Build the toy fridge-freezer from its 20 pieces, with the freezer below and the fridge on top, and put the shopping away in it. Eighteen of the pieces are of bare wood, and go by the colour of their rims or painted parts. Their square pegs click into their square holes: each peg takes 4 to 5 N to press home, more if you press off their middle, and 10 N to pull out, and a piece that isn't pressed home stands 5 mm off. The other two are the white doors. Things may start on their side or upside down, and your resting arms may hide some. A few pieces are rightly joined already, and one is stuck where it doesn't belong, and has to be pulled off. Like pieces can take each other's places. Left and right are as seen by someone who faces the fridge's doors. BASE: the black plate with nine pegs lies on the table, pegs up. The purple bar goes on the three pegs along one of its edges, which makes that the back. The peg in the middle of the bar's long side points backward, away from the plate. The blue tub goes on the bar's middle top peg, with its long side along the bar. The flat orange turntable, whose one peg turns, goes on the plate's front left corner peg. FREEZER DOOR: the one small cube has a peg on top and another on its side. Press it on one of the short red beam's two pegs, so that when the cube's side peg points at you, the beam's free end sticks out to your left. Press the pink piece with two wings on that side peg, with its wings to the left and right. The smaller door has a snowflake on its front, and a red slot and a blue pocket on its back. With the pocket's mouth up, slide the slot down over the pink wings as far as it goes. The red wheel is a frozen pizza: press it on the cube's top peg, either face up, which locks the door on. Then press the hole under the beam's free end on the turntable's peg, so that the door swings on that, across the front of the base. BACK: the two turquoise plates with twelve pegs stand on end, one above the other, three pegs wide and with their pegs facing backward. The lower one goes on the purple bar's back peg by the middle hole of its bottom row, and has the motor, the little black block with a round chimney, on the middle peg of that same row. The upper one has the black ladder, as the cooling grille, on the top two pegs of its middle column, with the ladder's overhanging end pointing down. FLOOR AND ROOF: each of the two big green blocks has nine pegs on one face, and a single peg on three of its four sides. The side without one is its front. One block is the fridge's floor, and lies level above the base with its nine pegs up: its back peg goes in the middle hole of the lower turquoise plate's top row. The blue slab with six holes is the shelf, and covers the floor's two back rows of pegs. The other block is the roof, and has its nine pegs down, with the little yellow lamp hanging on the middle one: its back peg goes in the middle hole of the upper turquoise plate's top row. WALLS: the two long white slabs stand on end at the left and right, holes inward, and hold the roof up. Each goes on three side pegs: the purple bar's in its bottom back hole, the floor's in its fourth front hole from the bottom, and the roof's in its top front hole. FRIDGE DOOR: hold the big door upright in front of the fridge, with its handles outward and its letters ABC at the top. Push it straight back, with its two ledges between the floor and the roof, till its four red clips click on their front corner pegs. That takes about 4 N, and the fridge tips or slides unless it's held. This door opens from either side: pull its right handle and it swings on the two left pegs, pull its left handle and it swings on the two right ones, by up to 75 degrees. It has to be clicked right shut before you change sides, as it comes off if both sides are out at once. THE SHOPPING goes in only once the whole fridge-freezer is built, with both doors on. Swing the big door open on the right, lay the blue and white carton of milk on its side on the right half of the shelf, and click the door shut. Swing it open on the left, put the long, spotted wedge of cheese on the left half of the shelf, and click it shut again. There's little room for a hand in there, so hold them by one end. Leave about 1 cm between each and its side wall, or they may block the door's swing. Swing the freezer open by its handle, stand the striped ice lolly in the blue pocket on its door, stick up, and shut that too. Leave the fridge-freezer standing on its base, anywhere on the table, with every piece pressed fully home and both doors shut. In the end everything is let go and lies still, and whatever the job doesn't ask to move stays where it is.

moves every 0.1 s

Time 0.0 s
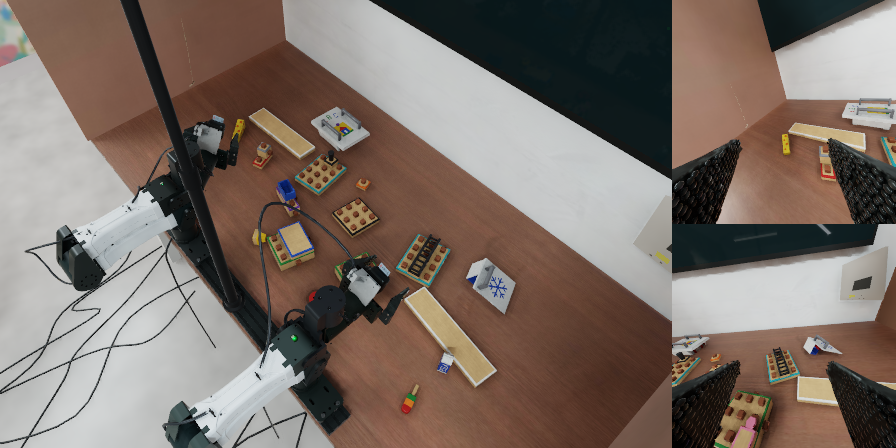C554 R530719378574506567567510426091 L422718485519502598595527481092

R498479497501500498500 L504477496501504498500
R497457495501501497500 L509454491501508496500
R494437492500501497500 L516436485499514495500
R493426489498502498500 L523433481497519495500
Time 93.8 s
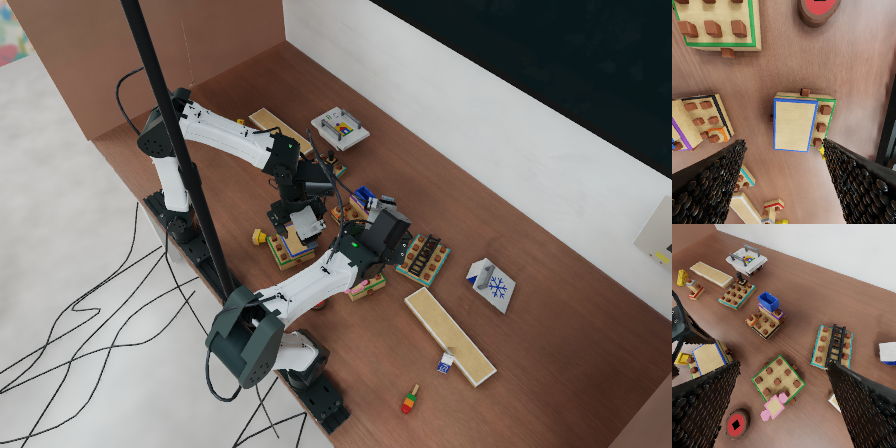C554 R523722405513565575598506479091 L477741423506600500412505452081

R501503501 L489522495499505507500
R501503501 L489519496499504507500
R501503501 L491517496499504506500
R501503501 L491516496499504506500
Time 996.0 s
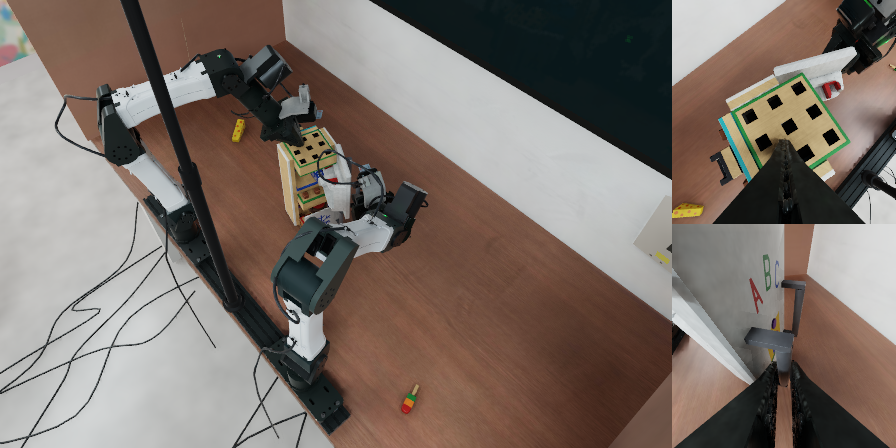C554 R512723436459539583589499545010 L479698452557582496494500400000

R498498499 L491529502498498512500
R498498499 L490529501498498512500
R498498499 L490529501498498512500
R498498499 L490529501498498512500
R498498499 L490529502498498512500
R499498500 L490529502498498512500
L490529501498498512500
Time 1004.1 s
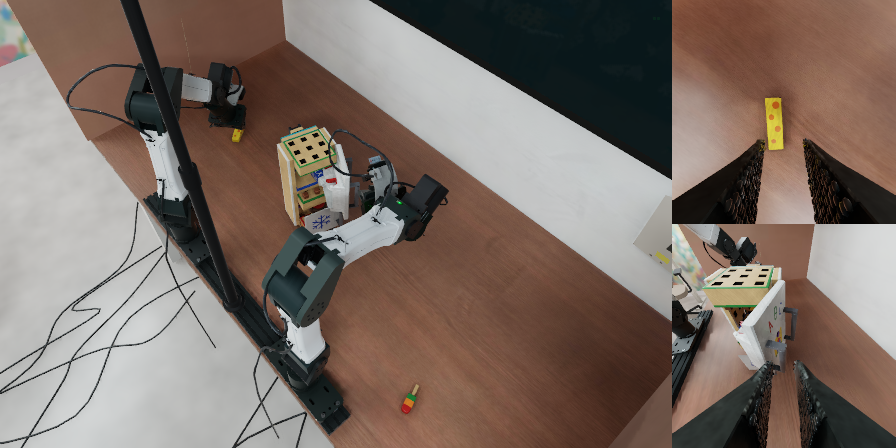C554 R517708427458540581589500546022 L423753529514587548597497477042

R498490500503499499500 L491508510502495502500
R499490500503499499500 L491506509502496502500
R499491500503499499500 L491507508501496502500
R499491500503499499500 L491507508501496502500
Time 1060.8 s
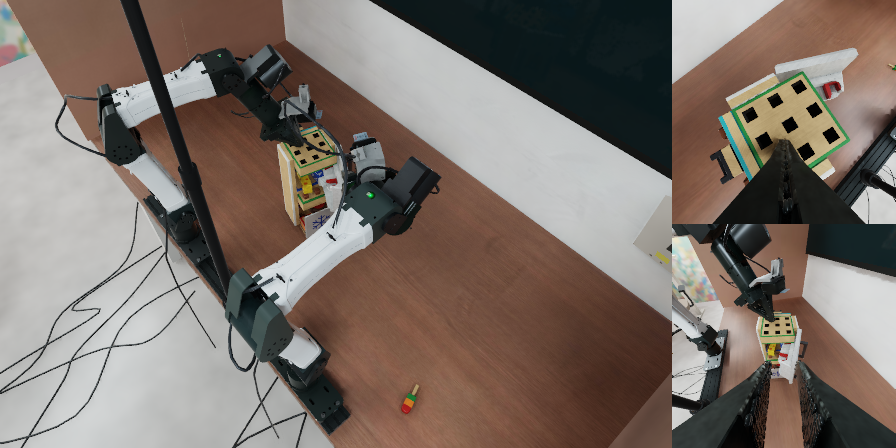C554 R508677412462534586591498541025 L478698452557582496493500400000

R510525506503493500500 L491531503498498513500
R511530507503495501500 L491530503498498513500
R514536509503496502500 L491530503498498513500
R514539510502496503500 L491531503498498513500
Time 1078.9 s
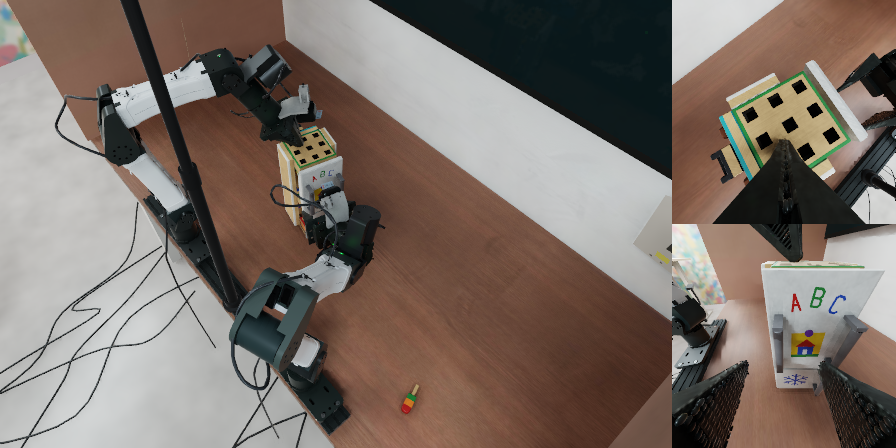C554 R490718423455525586589499546074 L478698452557582497494500400000

R497502495 L492531502497498513500
R498504496 L492531502497499513500
R499505497 L492531502497499513500
R499506497 L491532502497499513500
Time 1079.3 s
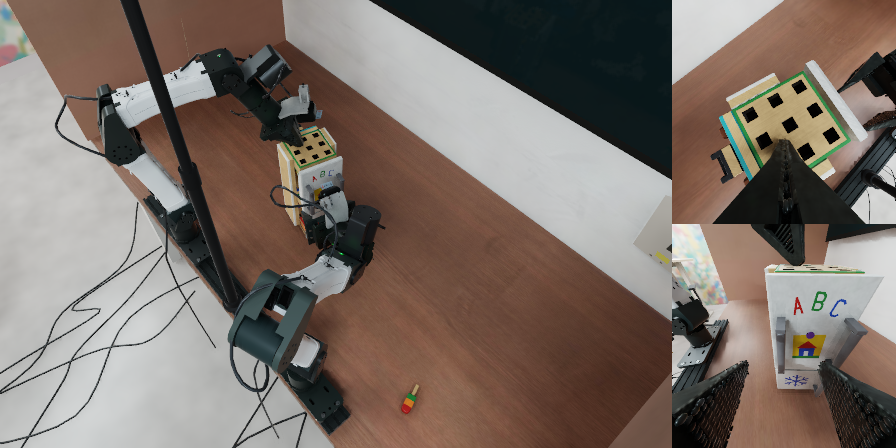C554 R490718422455524586588499547074 L478698452557582497494500400000

R499506497 L491532502497499513500
R499506497 L492531502497498513500
R499506497 L492531502497498513500
R499506497 L492531502497499513500
R499506498 L492531502497499513500
R499504498 L492531502497499513500
R500502499 L491532502497499513500
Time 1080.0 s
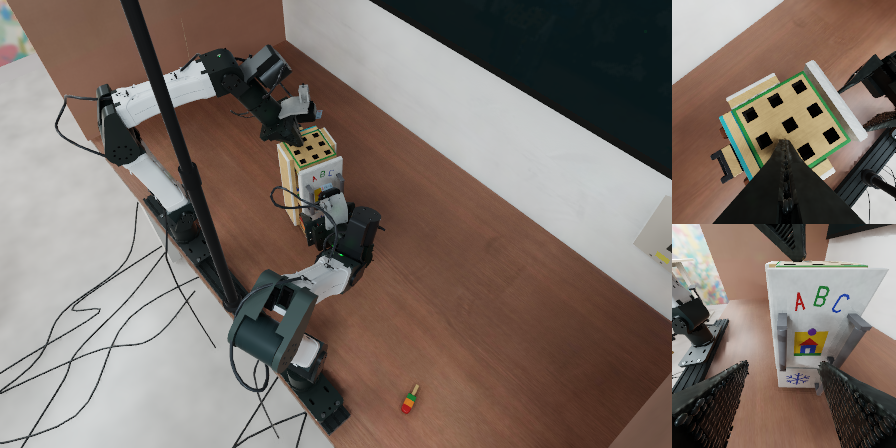C554 R489719422455525586588500547074 L478698452557582497494500400000

L491532502497499513500
L492531502497498513500
L492530503497498513500
R508514501499500500479 L492531503497499513500
R516527502499500501479 L491532502497499513500
R521538503498500501490 L491532502497499513500
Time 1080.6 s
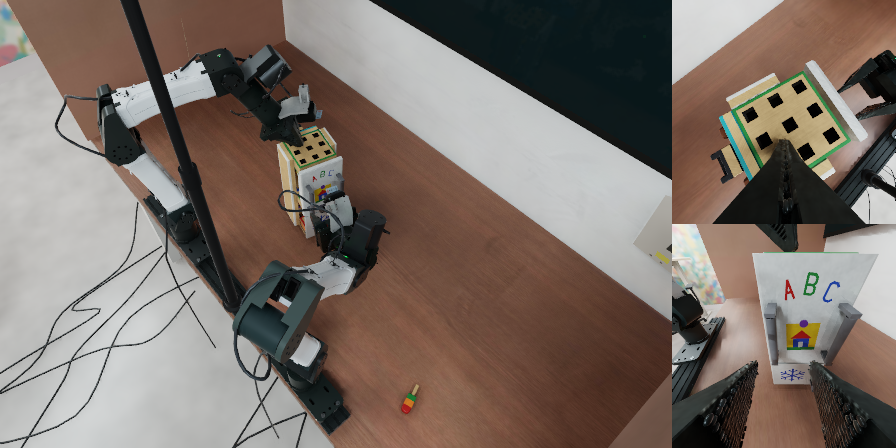C554 R493723422456525586589500546053 L478698452557582497494500400000

R513531501 L492531502497498513500
R514526503500498500479 L492530503497498513500
R519525506502498498479 L492531503497498513500
R523530507501499499489 L491532502497499513500
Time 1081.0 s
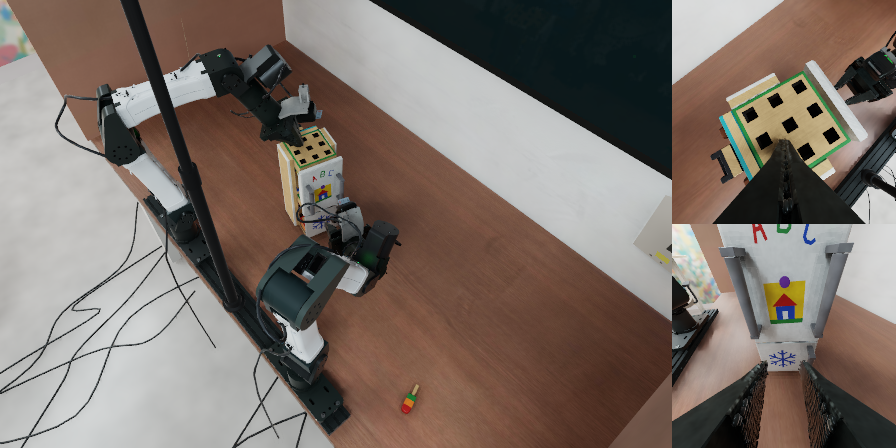C554 R499734423456527586589502545033 L478698452557582497494500400000

R523527508502498498490 L491532502497499513500
R521521509504498498491 L492531502497499513500
R520516510504498497495 L492531502497499513500
R516513510504498498500 L492531503497498513500
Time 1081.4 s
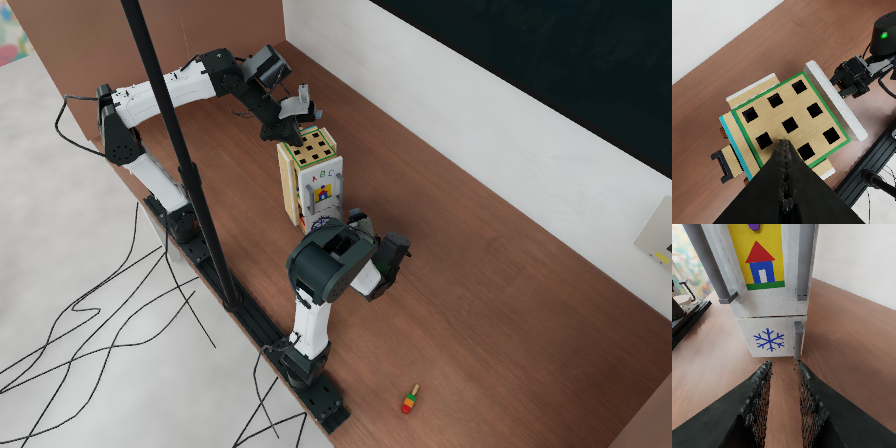C554 R505744423456527586589503545024 L478698452557582497494500400000

R515509510504498497500 L492531502497498513500
R511505509503498497500 L492532502497499513500
R507502510503498497500 L491532502497499513500
R503501512503498498500 L492531502497499513500
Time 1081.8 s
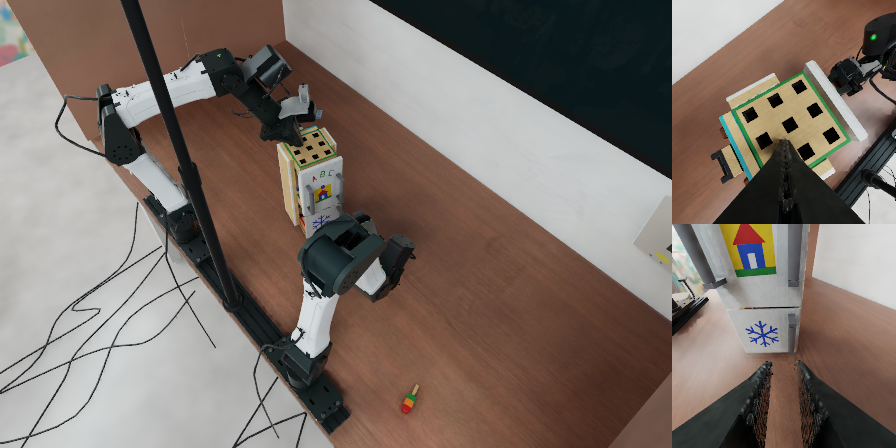C554 R507747424455526586589501546024 L478698452557582497494500400000

R501502513 L492530503497498513500
R499503514 L492531503497498513500
R499503514 L491532502497499513500
R498504514 L491532502497499513500
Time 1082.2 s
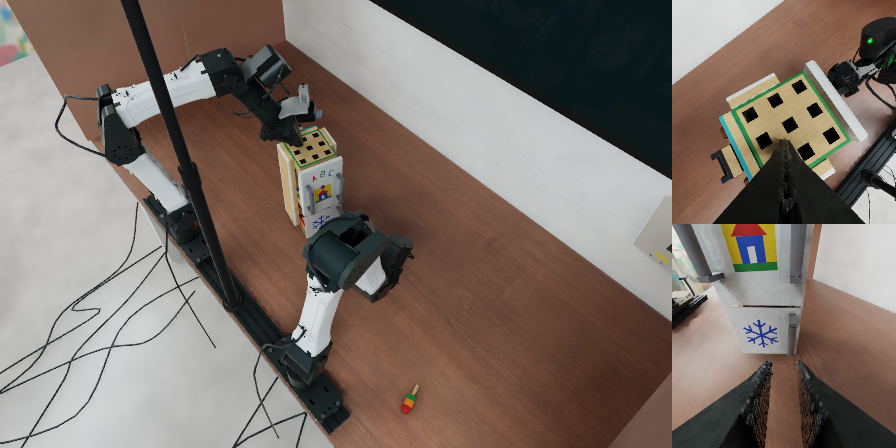C554 R506748426455525586588499547024 L478698452557582497494500400000

R501503513 L492531502497499513500
R503502512 L492531502497498513500
R504501511 L492531502497498513500
R504500510 L492531502497499513500
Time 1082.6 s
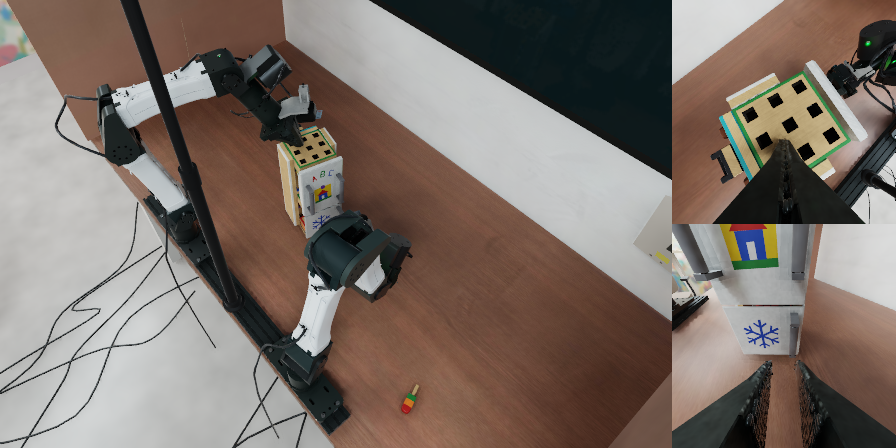C554 R505749426454525585588500548024 L478698452557582497494500400000

R504500510 L492531503497499513500
R505500510 L492531502497499513500
R505500510 L491532502497499513500
R505500510 L491532502497498513500
R504500510 L492532502497498513500
R504500510 L492531503497498513500
R503500507 L492531503497499513500
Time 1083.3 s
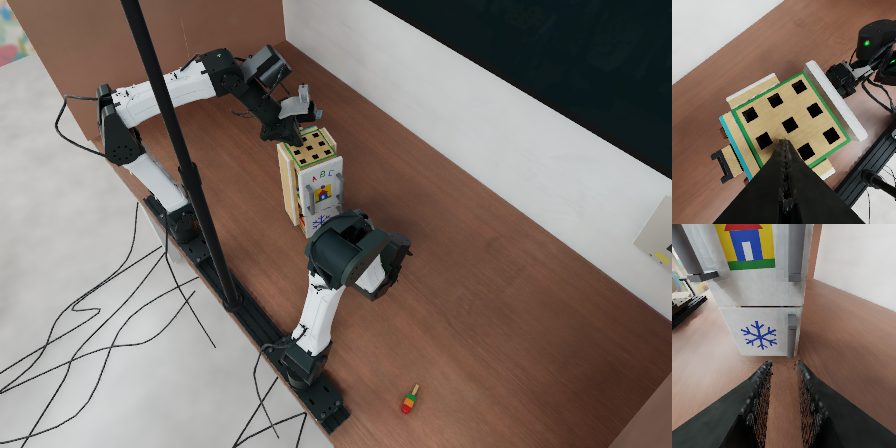C554 R506749427454525585588500547024 L478698452557582497494500400000

R503500506 L492531502497499513500
R503500506 L492531502497499513500
R503500506 L491532502497498513500
R503500506 L491532502497498513500
R503500506 L492531503497499513500
R502500505 L492531503497499513500
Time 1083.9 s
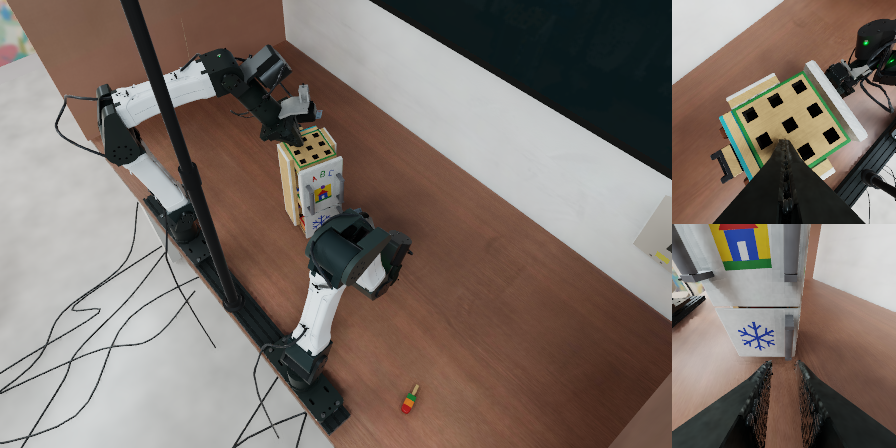C554 R506749428455525586588500547024 L478698452557582497494500400000

R501500503 L492531502497499513500
L491532502497498513500
L491532502497498513500
L492531503497499513500
R499500506 L492530503497499513500
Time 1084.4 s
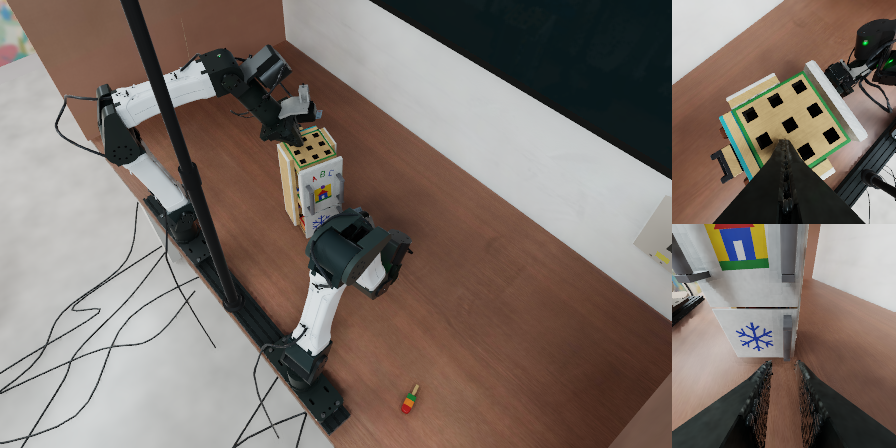C554 R506749429455525586588500547024 L478698452557582497494500400000

R498500512500500499500 L492531502497499513500
R496502516 L491532502497498513500
R494504517 L491533502497498513500
R494506516 L492531502497499513500
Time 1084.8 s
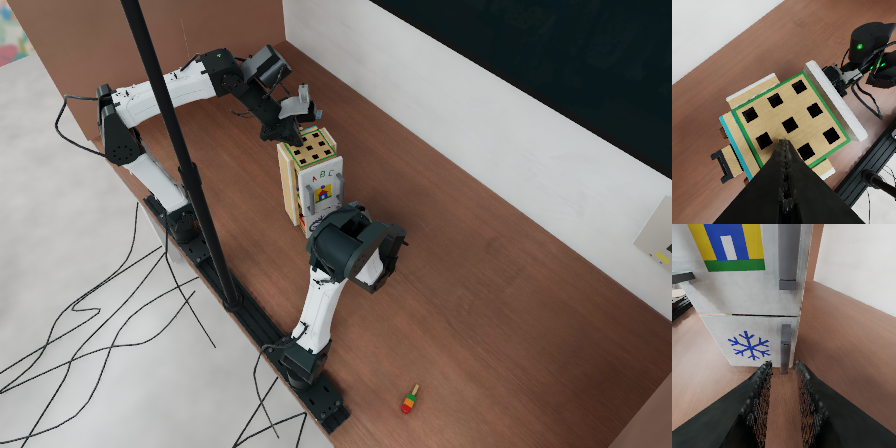C554 R504749434454525585588497548024 L478698452557582497494500400000

R494507514 L492530503497499513500
R497505512 L492531503497499513500
R498504510 L491532502497498513500
R499503507 L491532502497498513500
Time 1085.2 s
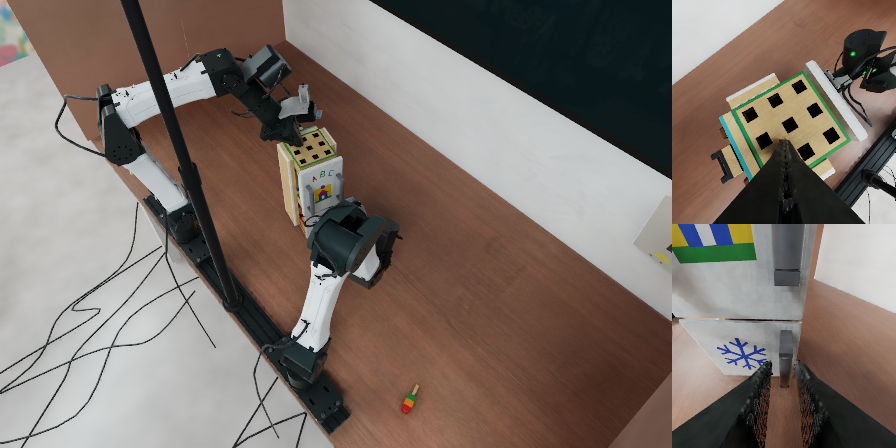C554 R502750438454525585588498548024 L478698452557582497494500400000

R500503505 L492532503497498513500
R501502502500501500488 L492531503497499513500
R501501501500501500488 L492530503497499513500
R500500500500501500494 L492531502497499513500
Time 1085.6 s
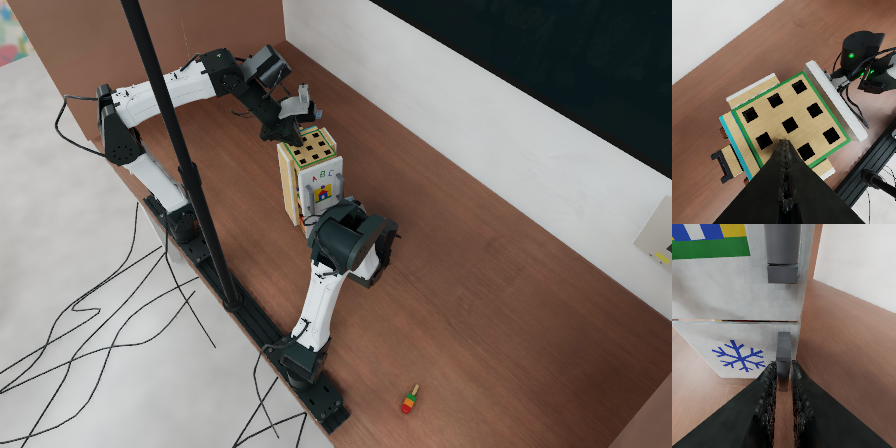C554 R502751439455525586588498547012 L478698452557582497494500400000

R500501500 L491532502497498513500
L491532502497498513500
R500502499 L492531502497499513500
R500501495 L492531503497499513500
R500501491 L492531503497499513500
R500501489498501500500 L491532502497498513500
R497501487 L491532502497498513500
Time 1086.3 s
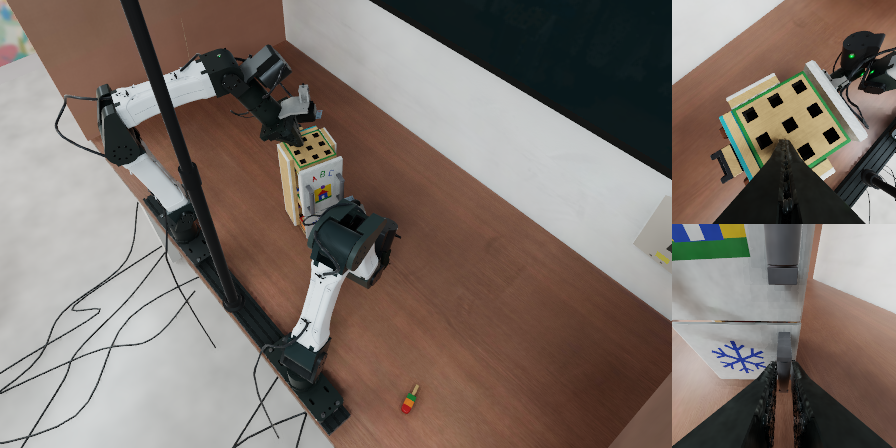C554 R502751439455525586588499547012 L478698452557582497494500400000

R496500484 L492531503497498513500
R495498482 L492530503497499513500
R495497481499500498500 L492531503497499513500
R494497480 L491532502497499513500
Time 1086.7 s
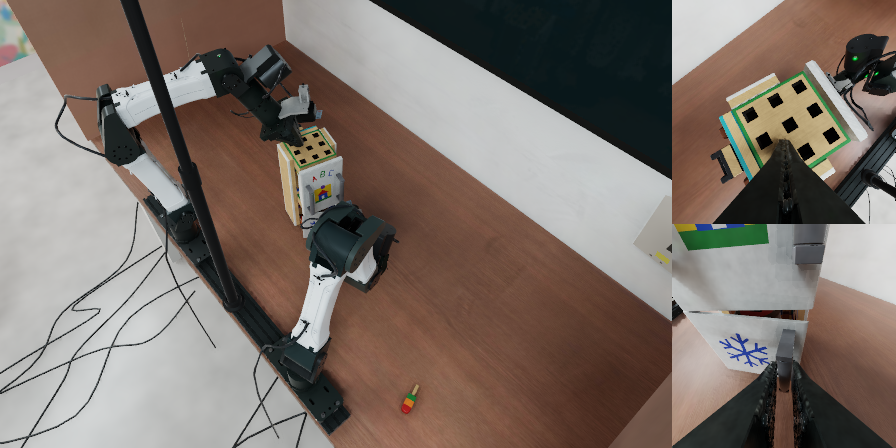C554 R500752435455527585589501546012 L478698452557582497494500400000

R494496480499500497500 L491532502497498513500
R493497480 L491531502497498513500
R491497481499499497500 L492531503497498513500
R489498481 L492531503497499513500
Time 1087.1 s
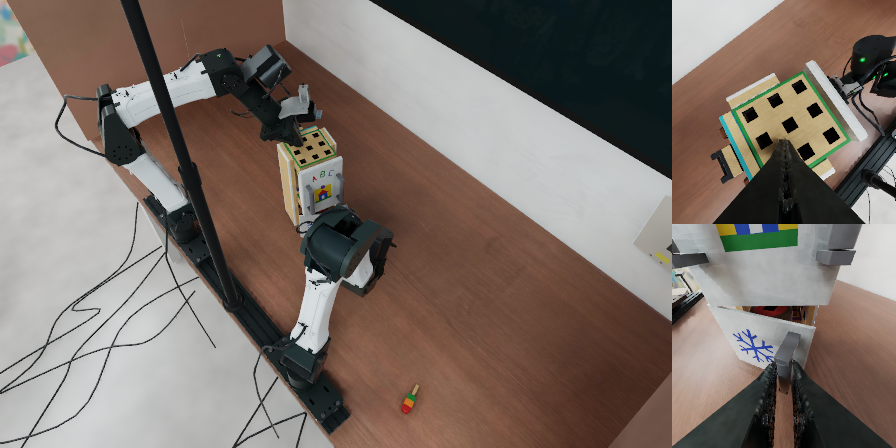C554 R498752431455529584588501547012 L478698452557582497494500400000

R489498482499499497500 L492531502497499513500
R488498482 L491531502497499513500
R488498483499500497500 L491532503497498513500
R487499483 L492532502497498513500
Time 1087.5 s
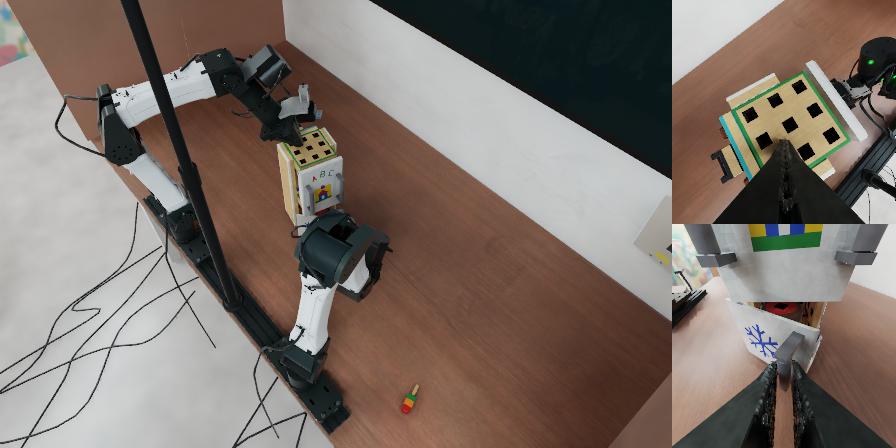C554 R496751428456530584589501546012 L478698452557582497494500400000

R486499484498500498500 L492531503497498513500
R485500485498499498500 L492530503497499513500
R485499486 L492531503497499513500
R484500485498499498500 L491532502497499513500
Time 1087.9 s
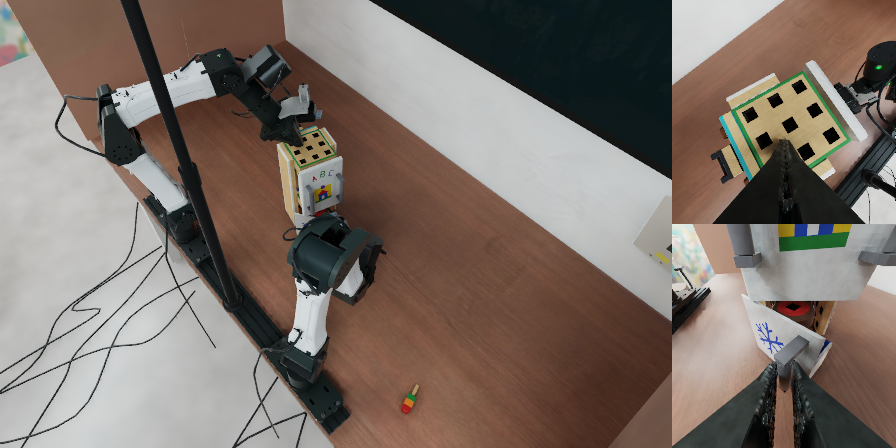C554 R492751424456533584588500547012 L478698452557582497494500400000

R483501486498500498500 L491532502497498513500
R485500487 L491532502497498513500
R489501489 L492531502497499513500
R491500491498501499500 L492530503497499513500
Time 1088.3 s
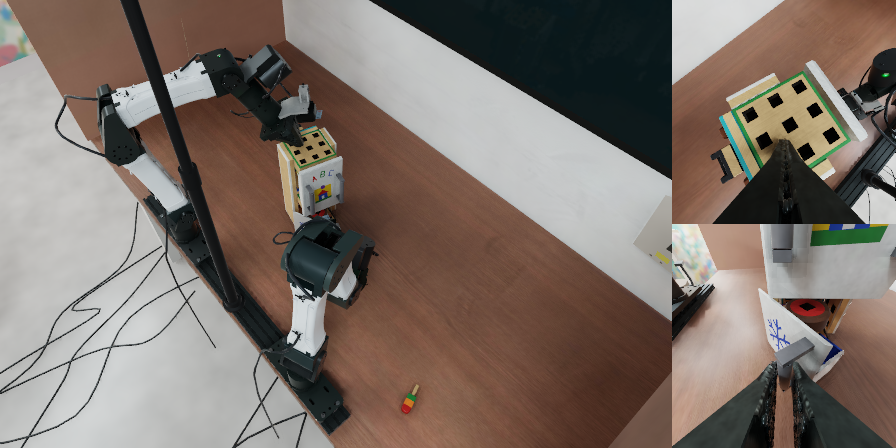C554 R488751422456534583588499547012 L478698452557582497494500400000

R490499491 L492531503497499513500
R489499491 L491532502497498513500
R491501490 L491532502497498513500
R493501493 L492531503497498513500
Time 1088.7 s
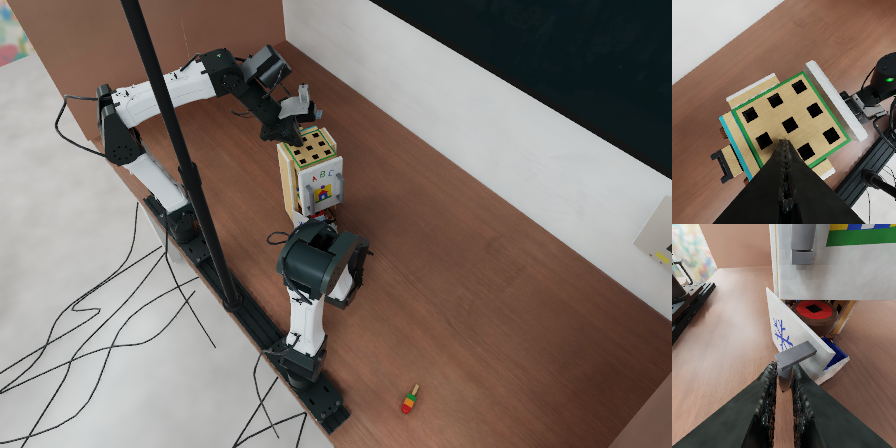C554 R486751422456536583588499547012 L478698452557582497494500400000

R494499496499500499500 L492531503497499513500
R494499496 L492531503497499513500
R496499495 L491532502497499513500
R498499495 L491532502497498513500
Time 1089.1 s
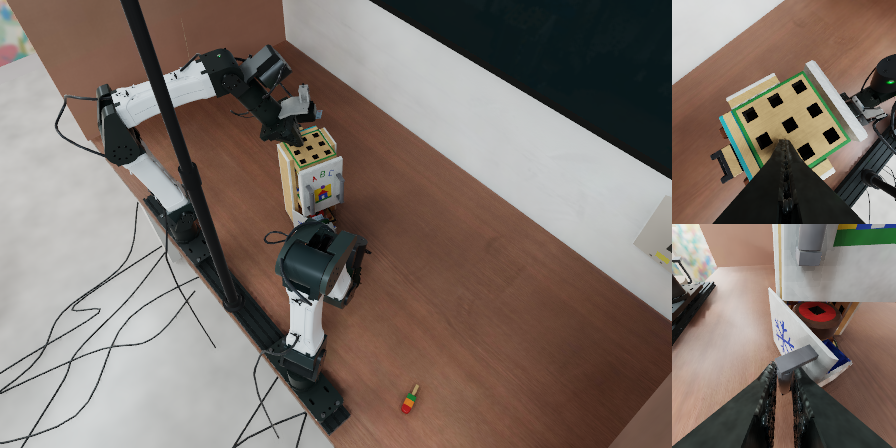C554 R485751422457536583588499547012 L478698452557582497494500400000

R498499494 L492531503497498513500
R498499494 L492531503497498513500
R497499494 L492531503497499513500
R497499494 L492531502497499513500
R498499494 L491532502497499513500
R497499494 L491532502497498513500
R497499494 L492531503497498513500
R497499494 L492530503497499513500
R497499494 L492531503497499513500
R497499494 L491532502497499513500
R497501494 L491532502497498513500
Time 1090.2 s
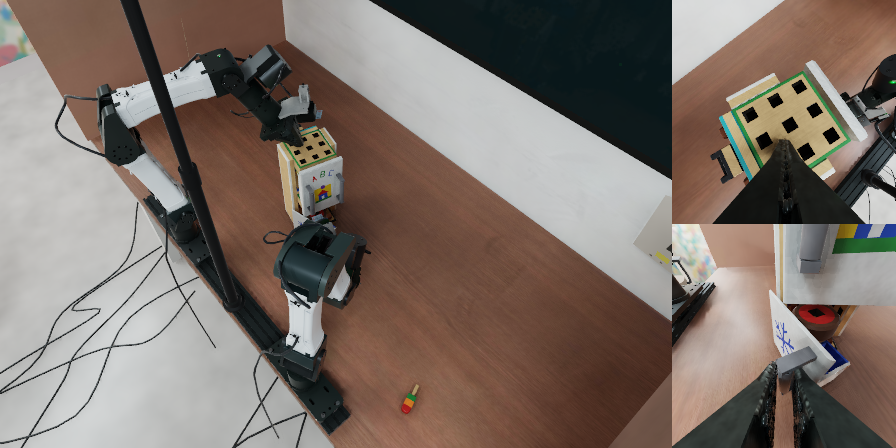C554 R485751422457536583588498547012 L478698452557582497494500400000

R498502496 L491532502497498513500
R499502497 L492531503497498513500
R499501498 L492531503497499513500
R499501498 L492530503497499513500
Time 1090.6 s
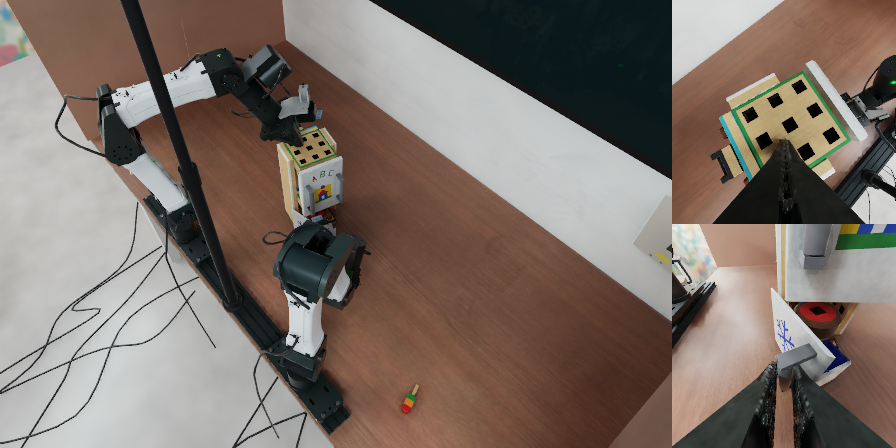C554 R485751421457536583588499547012 L478698452557582497494500400000

R499501498 L492531503497499513500
R499501498 L491532502497498513500
R499501498 L491533502497498513500
R499501498 L491532503497498513500
R499501498 L492530503497499513500
L492531503497499513500
L492531503497499513500
L491532502497498513500
R501500499500500500505 L491532502497498513500
R502500499500501500505 L491532503497498513500
R502499500 L492530503497499513500
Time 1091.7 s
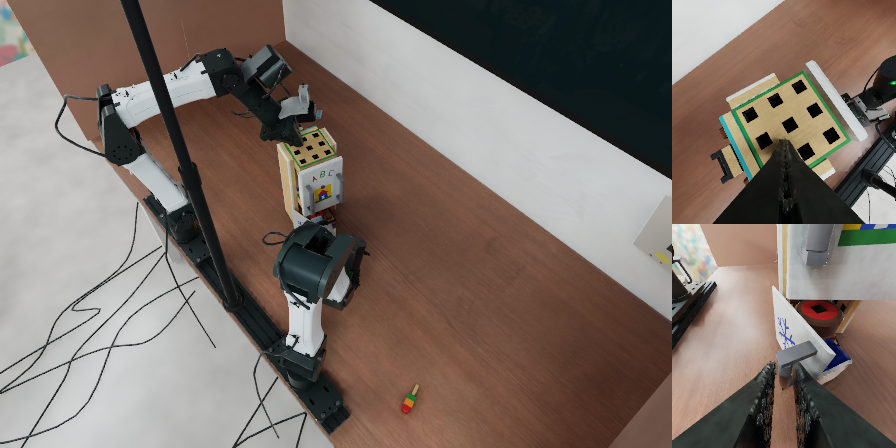C554 R485751421457537582588499547016 L478698452557582497494500400000

L492531503497499513500
R502499500 L492531502497499513500
L491532502497498513500
L491532502497498513500
L491532503497498513500
L492530503497499513500
L492530503497499513500
L492531503497499513500
L491533502497498513500
R504497493 L491533502497498514500
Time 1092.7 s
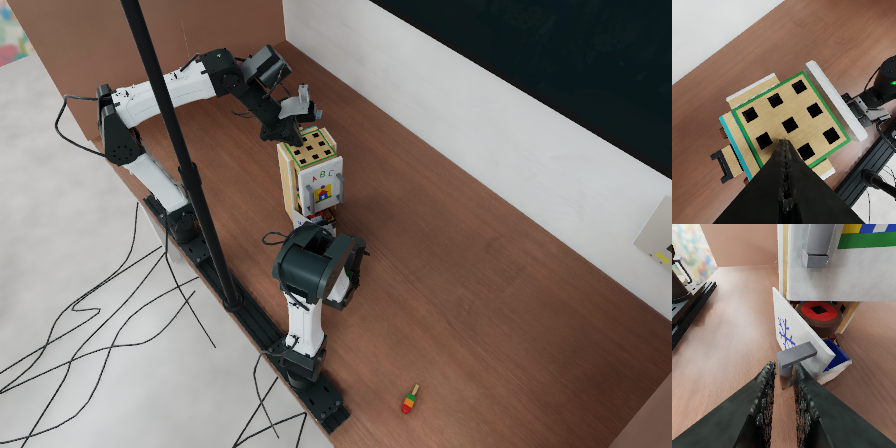C554 R485751420457537582588499547016 L478698452557582497494500400000

R508493485 L491531503497498513500
R513488481 L492531503497499513500
R513485481503498498500 L492531503497499513500
R521484489502501497500 L491531502497499513500
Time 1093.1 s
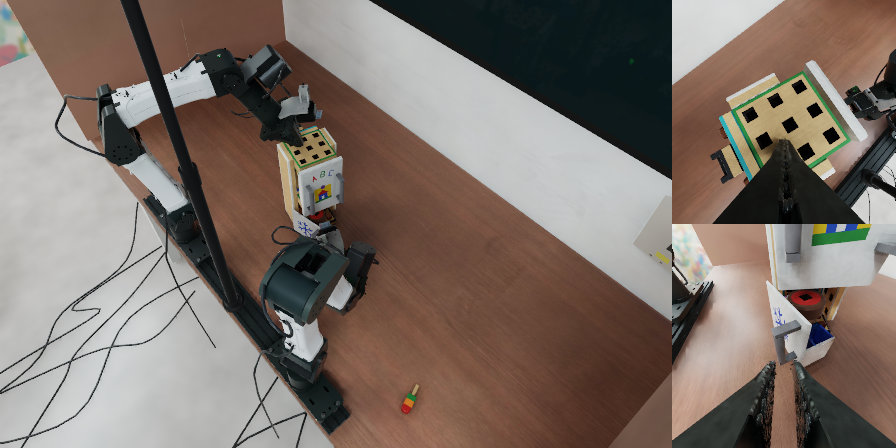C554 R490750414460541582591504542016 L478698452557582497494500400000

R530481498500505495500 L491532502497498513500
R528481506502505494500 L491532502497498513500
R537481511501508491500 L492531503497498513500
R544488507495512492500 L492530503497499513500
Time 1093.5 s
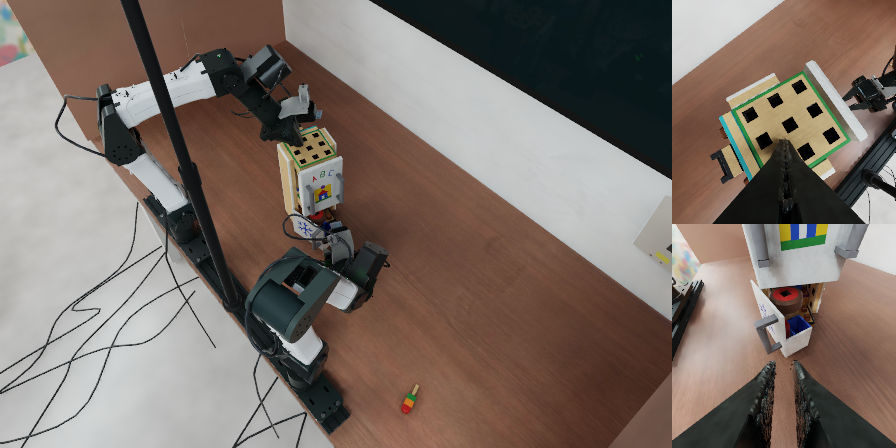C554 R497748412467547582594506534016 L478698452557582497494500400000

R539491507496511493500 L492531503497499513500
R543490505496511491505 L491532502497499513500
R547493500493513492505 L491532502497498513500
R542492501495511492500 L491532503497498513500
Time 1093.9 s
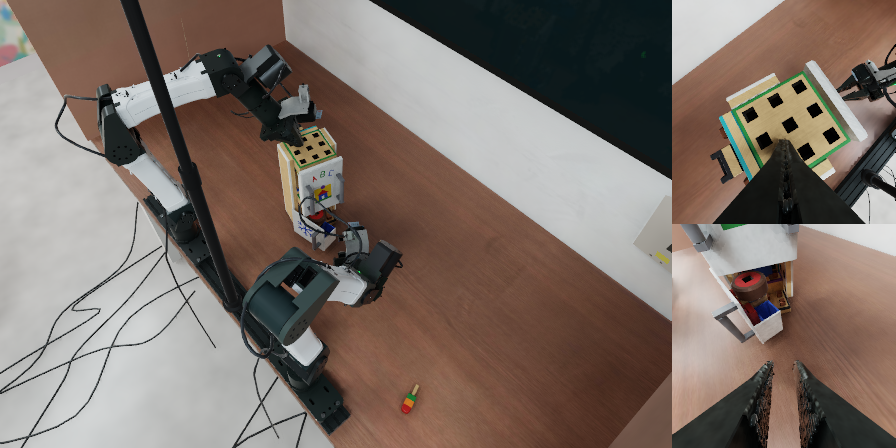C554 R508749410479556580598507521021 L478698452557582497494500400000

R543493500493511492500 L492531503497498513500
R545497494490512494500 L492530503497499513500
R541496496492510493500 L492531503497499513500
R542497493491510493505 L491532502497499513500
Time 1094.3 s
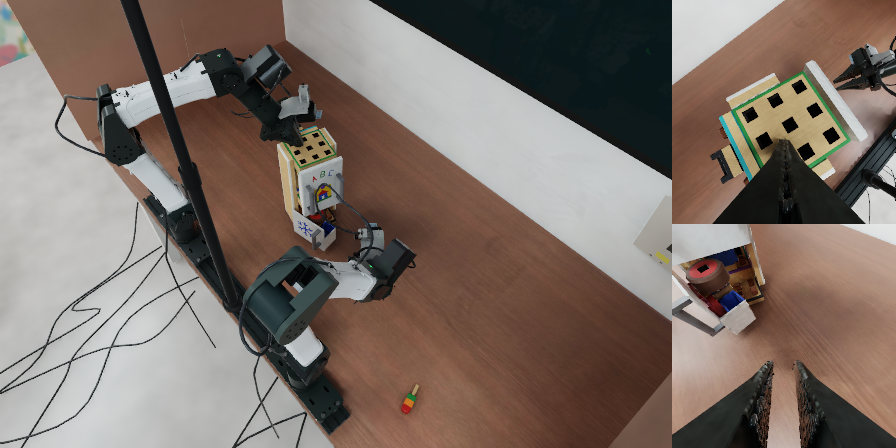C554 R518749406490566575600506508022 L478698452557582497494500400000

R543500487488511495505 L491532502497498513500
R539499489490510495500 L491532502497498513500
R540499487490510494500 L492531503497498513500
R540501481488510495500 L492530503497499513500
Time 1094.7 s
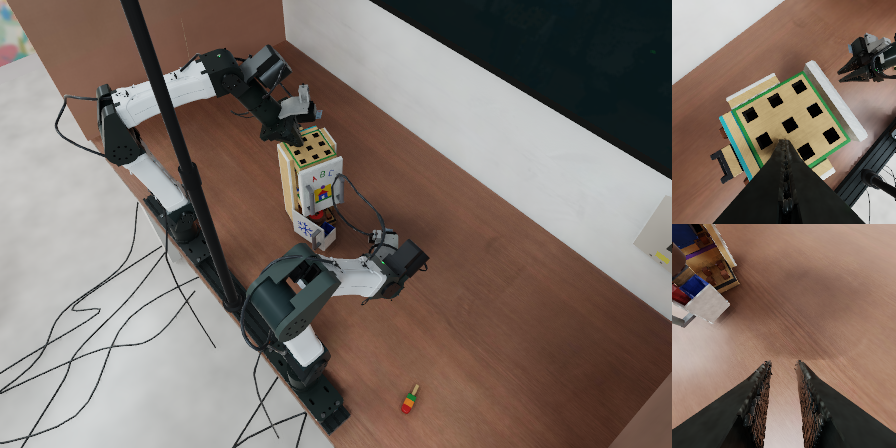C554 R527751400499576565600506495025 L478698452557582497494500400000

R536500484489509495500 L492530503497499513500
R537499481488509495500 L491532502497499513500
R536500476487509496500 L491533502497498513500
R534500479489508496500 L491532502497498513500
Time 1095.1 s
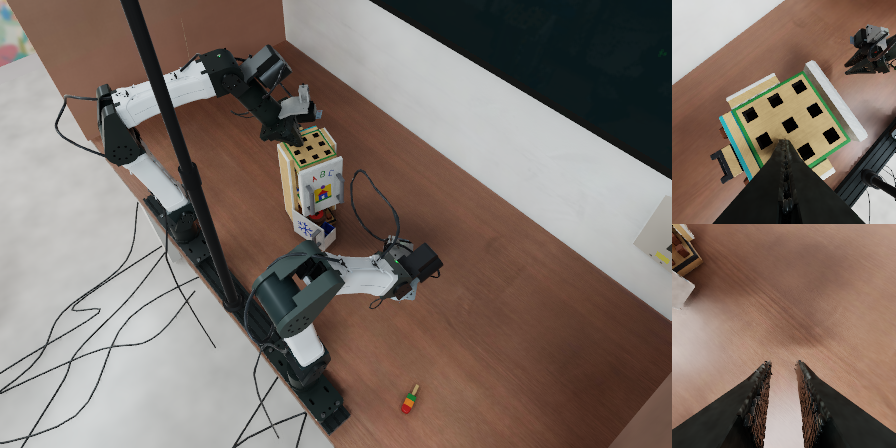C554 R535752392506584553598504483025 L478698452557582497494500400000

R533499476488507497500 L492531503497498513500
R532499471486508498500 L492530503497499513500
R531499474487507497500 L492531503497499513500
R529499471486507497500 L491532502497499513500
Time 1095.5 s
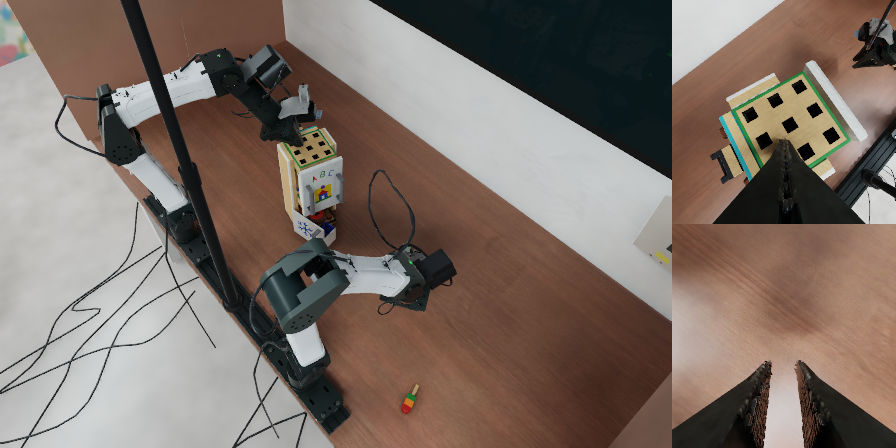C554 R541753382509591540596502473025 L478698452557582497494500400000

R527500466485507499500 L491532502497498513500
R526499469487506499500 L492531502497498513500
R525499467486506500500 L492531503497498513500
R522498464485506501500 L492531503497499513500
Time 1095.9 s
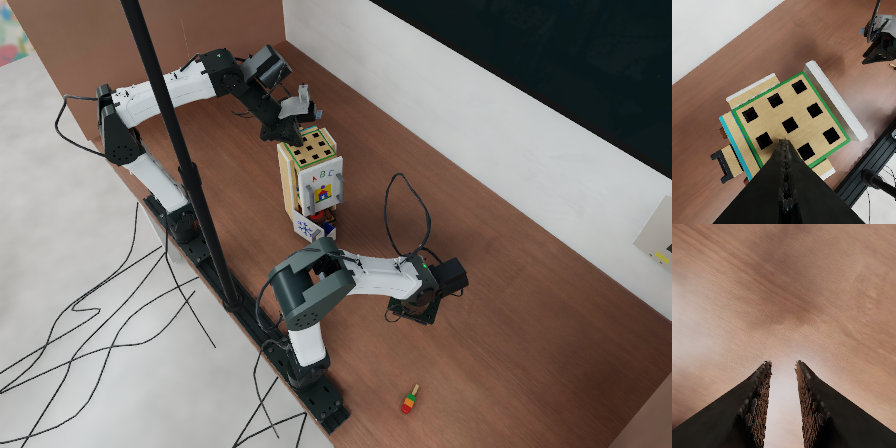C554 R545754371508597525594501465025 L478698452557582497494500400000

R521498466486505500500 L491531503497499513500
R519498464486505501500 L491531503497499513500
R517498460485505503500 L491532502497498513500
R516498463486504502500 L491532502497498513500
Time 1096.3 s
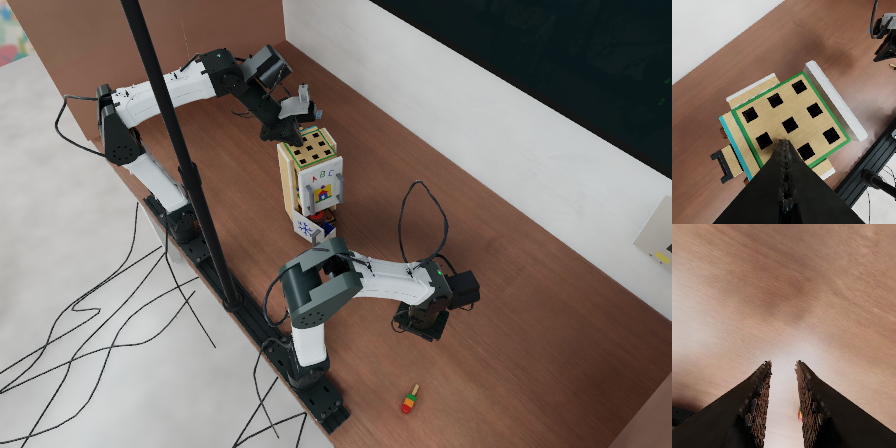C554 R547754359504599510591501458025 L478698452557582497494500400000

R514497461485503503500 L492531503497498513500
R511496459484503505500 L492531503497499513500
R511497461485503504500 L492531503497499513500
R509498462486502504500 L491531502497499513500
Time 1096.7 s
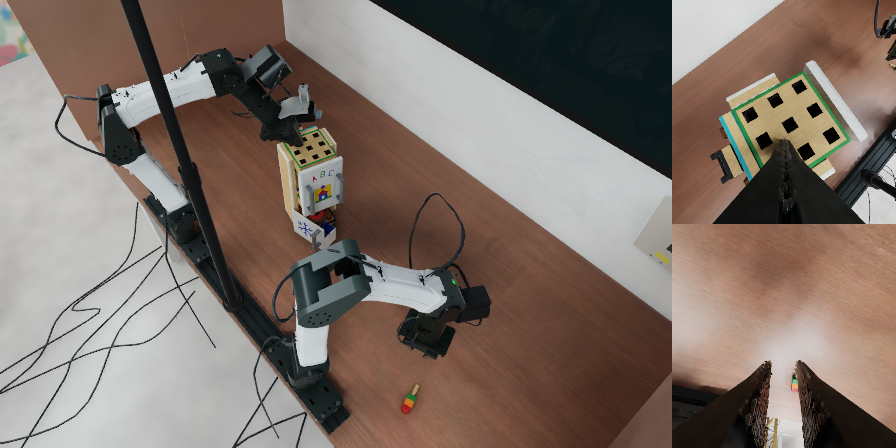C554 R546754346496600495588501453025 L478698452557582497494500400000

R507498464487502505500 L491532502497498513500
R506499466489501505500 L491532503497498513500
R507499471490501504500 L492531503497498513500
R508499480493500503500 L492531503497499513500
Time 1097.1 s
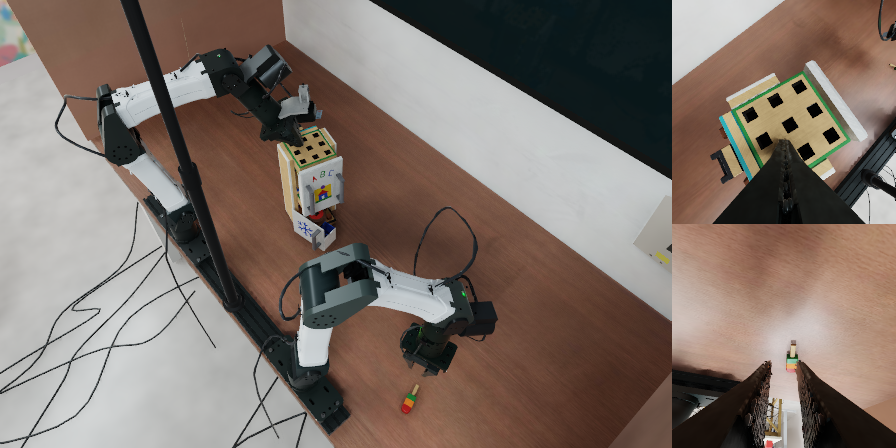C554 R545754337489598484586501449025 L478698452557582497494500400000

R508503486495499501500 L492531503497499513500
R508506489497499500500 L491531503497499513500
R506508490 L491532502497498513500
R503510491498499501500 L491532502497498513500
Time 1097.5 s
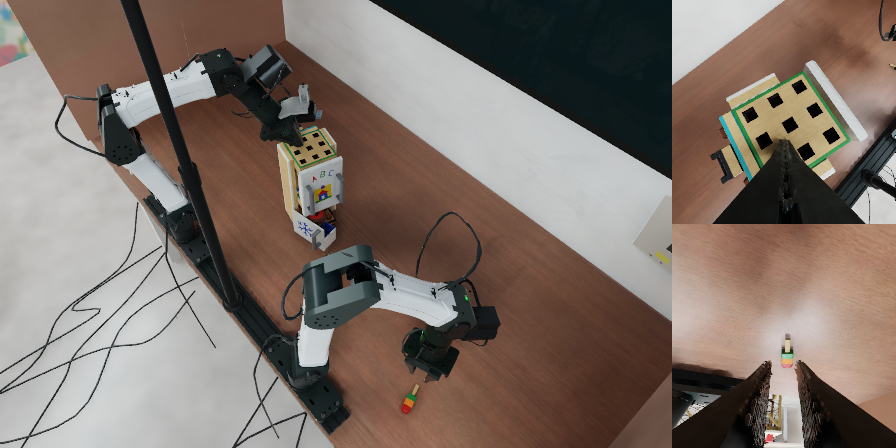C554 R545754334489598482586500449025 L478698452557582497494500400000

R500512492497499502500 L492531503497498513500
R498514492497499503500 L492530503497499513500
R498514491498499503500 L492531503497499513500
R498512492498499503500 L491532502497499513500
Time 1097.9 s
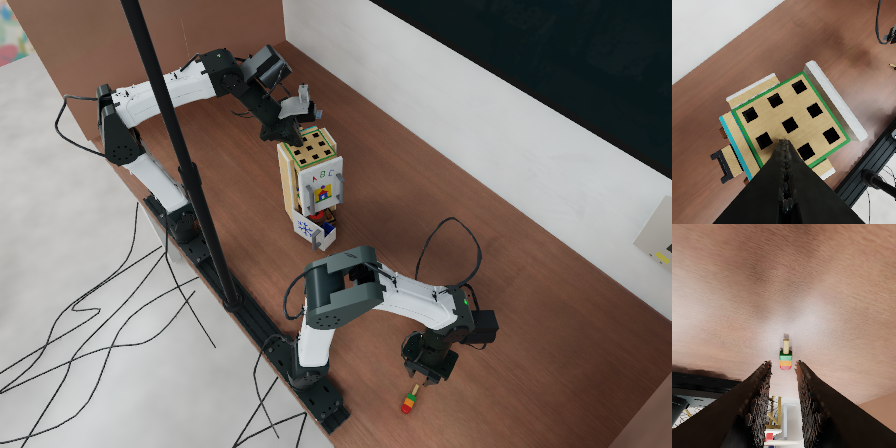C554 R545756333489597480586500449025 L478698452557582497494500400000

R499509494499499503500 L491532502497498513500
R500507496 L491532503497498513500
R501507496 L492531503497498513500
R501507496 L492530503497499513500
R501507497 L492531503497499513500
R501506497 L491532503497498513500
R501506497 L491532502497498513500
R501506497 L491532503497498513500
R501506497 L492530503497499513500
R501506497 L492530503497499513500
